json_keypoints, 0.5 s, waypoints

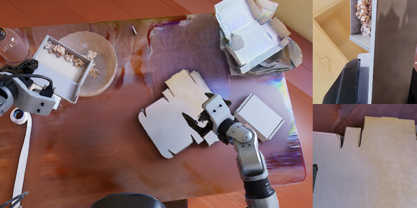R 320 -155 98, 61 55 -57, 67 -74 0, 81. L 359 247 239, 67 -13 -73, -57 54 -62, 20. Camera 150 6 858, 22 -6 -97, 3 -100 7
{"right": {"points": [246.9, -221.4, 166.8, 285.8, -117.8, 98.4, 353.4, -192.6, 97.9]}, "left": {"points": [278.6, 262.2, 326.4, 348.0, 257.3, 226.7, 370.6, 235.9, 251.4]}}

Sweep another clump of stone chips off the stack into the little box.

{"right": {"points": [248.1, -222.7, 166.0, 285.8, -117.8, 98.4, 354.9, -192.4, 97.8]}, "left": {"points": [298.0, 230.9, 335.7, 379.0, 240.4, 245.9, 391.6, 210.6, 261.2]}}
